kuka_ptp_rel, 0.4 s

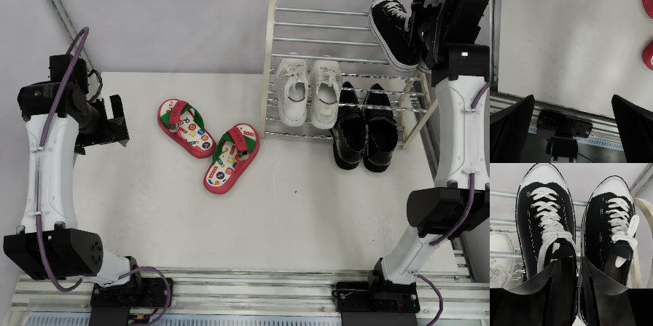R joints -5 103 125 -40 2 -10, 505 -352 437, 95 -9 -30, -4 -98 18, 21. L joints 7 83 97 -80 -5 -7, 278 357 281, 41 12 -90, 27 -96 -1, 86. Camera -170 26 975, 50 1 -86, 2 -100 0

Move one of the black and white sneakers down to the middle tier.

R: PTP_REL {A1 0.07, A2 0.24, A3 0.61, A4 -0.54, A5 0.08, A6 -0.23}
R: GRIP(0.0)
L: GRIP(86.6)
